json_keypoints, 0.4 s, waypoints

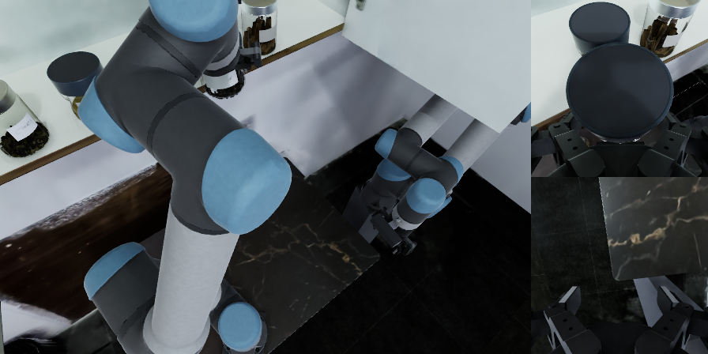R -134 -109 238, 1 1 -100, 97 -25 0, 85. L 264 148 793, 51 -40 -77, -61 -79 0, 81. Camera -127 409 1151, 39 -37 -84, -69 -72 0
{"right": {"points": [-134.2, -110.2, 358.4, -184.4, -95.7, 238.3, -82.7, -121.8, 238.5]}, "left": {"points": [203.7, 195.3, 885.2, 233.6, 107.9, 793.5, 295.3, 187.7, 793.1]}}

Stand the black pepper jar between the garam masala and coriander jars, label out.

{"right": {"points": [-133.9, -110.0, 358.6, -184.3, -95.6, 238.5, -82.5, -121.7, 238.7]}, "left": {"points": [262.6, 221.4, 873.9, 327.9, 170.6, 781.8, 345.0, 229.4, 781.9]}}
